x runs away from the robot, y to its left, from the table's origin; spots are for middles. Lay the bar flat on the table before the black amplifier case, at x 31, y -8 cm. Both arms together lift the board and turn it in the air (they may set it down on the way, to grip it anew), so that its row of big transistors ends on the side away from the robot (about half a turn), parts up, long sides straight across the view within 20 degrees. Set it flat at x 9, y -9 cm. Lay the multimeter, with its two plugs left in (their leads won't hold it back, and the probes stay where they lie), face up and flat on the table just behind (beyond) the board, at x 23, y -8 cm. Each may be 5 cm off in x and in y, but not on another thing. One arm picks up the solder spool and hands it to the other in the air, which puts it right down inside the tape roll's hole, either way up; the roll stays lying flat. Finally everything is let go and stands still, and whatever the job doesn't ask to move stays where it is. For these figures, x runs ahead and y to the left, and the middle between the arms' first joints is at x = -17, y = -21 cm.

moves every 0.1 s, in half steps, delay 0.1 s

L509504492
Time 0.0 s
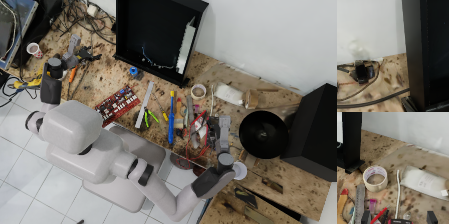C576 R563800321503556583600499497070e514807219 L404834423552558563577500437071e354825307

L518508484498502501500
L544518460497504502493
L559526444498504504493
L580536425495508503495
L586540419495508503500
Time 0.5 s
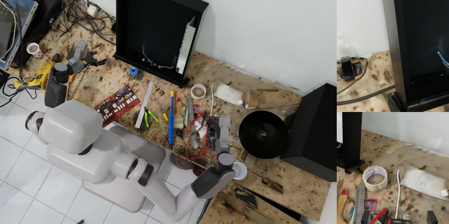C576 R563800321503556583600499497070e514807219 L413838415552560561576501435065e357826302

L590540414494510502500
L592540413494510502500
L579542426495508503500
L571542433496506500500
L541536460
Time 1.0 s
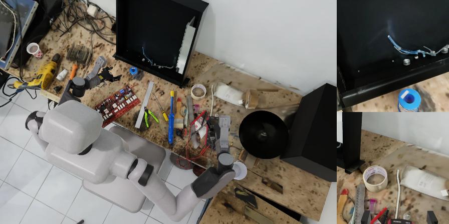C576 R563800321503556583600499497070e514807219 L433848397553563556572501430064e363827290

L519536478e494496490
L503522493e488498500
L501510494
hold
hold
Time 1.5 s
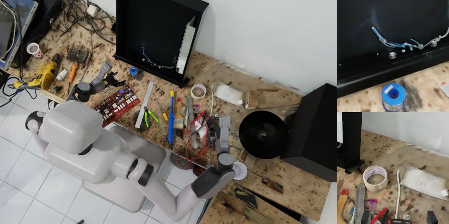C576 R563800321503556583600499497070e514807219 L437853393554564554571500430064e364826287

hold
L508500509502500499500
L518500517503500498500
L542520540505498497500
L559540555504498495500
L560550554e530514562
L552548552e518510565
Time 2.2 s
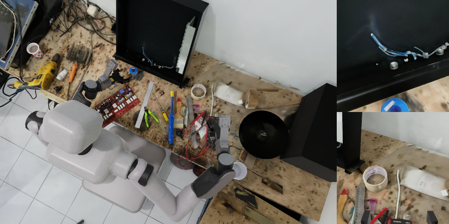C576 R563800321503556583600499497070e514807219 L446859401555561557572500430064e369828292

L537536540
L527524528
L518514517
L513510513e495500522
L509504506e490500518
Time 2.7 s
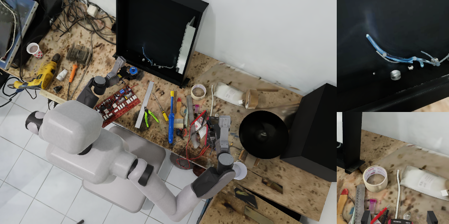C576 R563800321503556583600499497070e514807219 L453866408555561557572500430064e373829302

L502502503
hold
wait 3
L502498503
L502498503
L501498502500500500466
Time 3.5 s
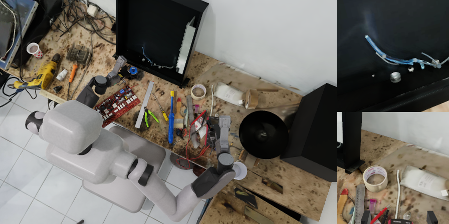C576 R563800321503556583600499497070e514807219 L454866409555561557572500430064e372829304

Re501488487 L500500500500500500466
Re501488487 L500500500500500500478
L498500501500500500485
L498500501500500500485
L500500500500500500485
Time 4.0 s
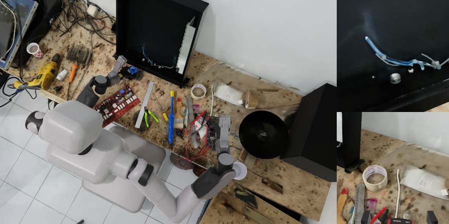C576 R564800321504556583600499497070e514806218 L454866409556561557572500430046e372829304

L496492493
L493484485
R497500502 L487460473e468496487
R494500506500496500500e507476477 L482442461501500497490e461494480
R461506532503480501500e515468479 L488420458496506483490
